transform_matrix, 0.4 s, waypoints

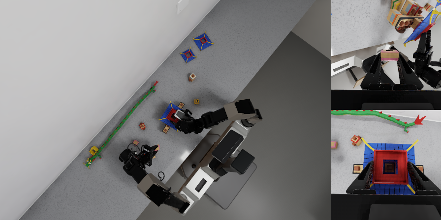R 360 -10 171, 76 13 -64, 16 -99 -2, 71. L 315 203 170, -10 -75 -65, 47 -61 63, 31. Camera 294 142 1303, 11 -12 -99, -75 -67 0
right matrix: 0.630 0.157 0.760 0.360 0.088 -0.987 0.131 -0.010 0.771 -0.016 -0.636 0.171; gripper: 0.071
left matrix: 0.877 0.469 -0.104 0.315 0.240 -0.614 -0.752 0.203 -0.417 0.634 -0.651 0.170; gripper: 0.031

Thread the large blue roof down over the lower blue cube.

right matrix: 0.638 0.171 0.751 0.360 0.104 -0.985 0.136 -0.013 0.763 -0.009 -0.647 0.167; gripper: 0.031
left matrix: 0.881 0.464 -0.098 0.315 0.243 -0.619 -0.747 0.203 -0.407 0.634 -0.658 0.170; gripper: 0.000
